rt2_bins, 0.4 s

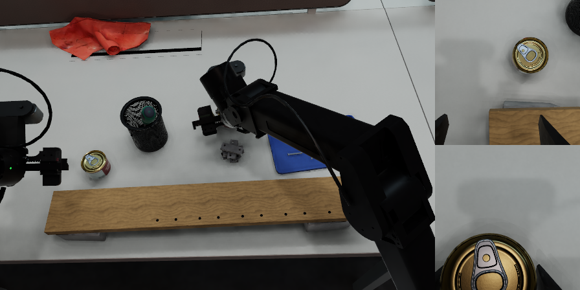R 487 22 21, 55 14 -83, 26 -96 1, 66. L 292 352 143, 48 0 -88, 1 -100 1, 66. Camera -3 -10 691, 53 7 -85, 3 -100 -7

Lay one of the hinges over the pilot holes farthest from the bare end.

0 119 128 161 129 132 107 63 128 128 128 128 128 128 62
